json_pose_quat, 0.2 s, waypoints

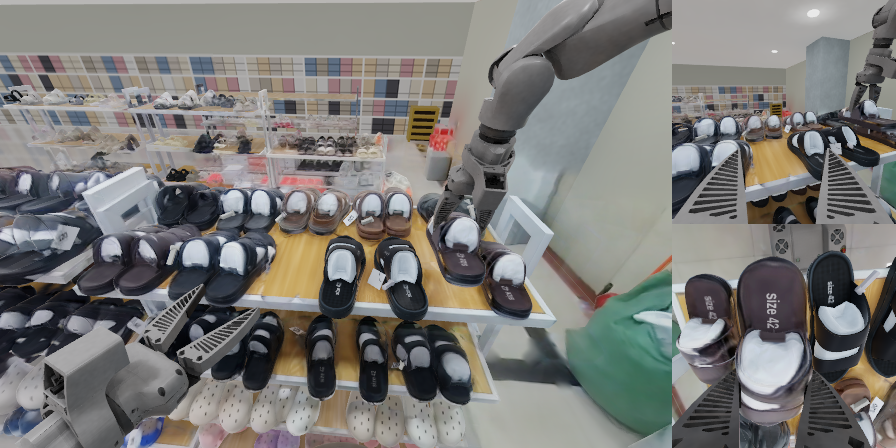R 440 -265 154, 24 -5 -97, 19 98 -1, 89. L 203 207 160, 91 -40 -10, -40 -92 0, 105. Base. Camera -100 26 515, 84 0 -55, 0 -100 0
{"right": {"position": [0.440, -0.265, 0.154], "rotation": [0.124, 0.095, 0.988, -0.014], "gripper": 0.089}, "left": {"position": [0.203, 0.207, 0.160], "rotation": [0.136, 0.725, -0.151, 0.657], "gripper": 0.105}, "base": [0.000, 0.000, 0.000]}

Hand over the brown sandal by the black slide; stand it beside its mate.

{"right": {"position": [0.440, -0.268, 0.144], "rotation": [0.124, 0.053, 0.991, -0.011], "gripper": 0.049}, "left": {"rotation": [0.136, 0.726, -0.152, 0.657], "gripper": 0.106}}
